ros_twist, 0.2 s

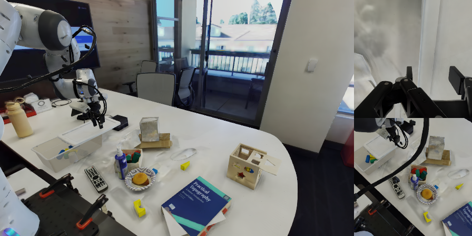R 561 364 167, 3 1 -100, 2 100 1, 54. Camera -12 -520 669, 78 44 -43, 49 -87 0

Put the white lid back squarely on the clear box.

twist: {linear: {x: 0.000, y: -0.004, z: -0.052}, angular: {x: 0.02, y: -0.01, z: 0.00}}
gripper: {position: 0.054}
